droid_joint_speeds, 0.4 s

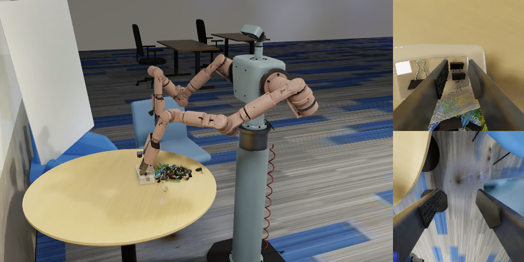R joints -53 64 89 -104 31 138 10, 429 -421 109, 3 -1 -100, -1 -100 1, 58. L joints -142 -114 149 -37 -25 63 -46, 624 -11 30, 34 -24 -91, -20 -96 18, 32. Camera 956 1671 856, -33 -88 -34, -94 35 0

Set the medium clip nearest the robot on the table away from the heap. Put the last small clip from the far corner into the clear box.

[0.09, 0.20, -0.56, -0.10, 0.29, -0.13, -0.03, 0.48, -0.01, 0.06, -0.01, -0.24, -0.01, 0.20, -0.03, 0.53]
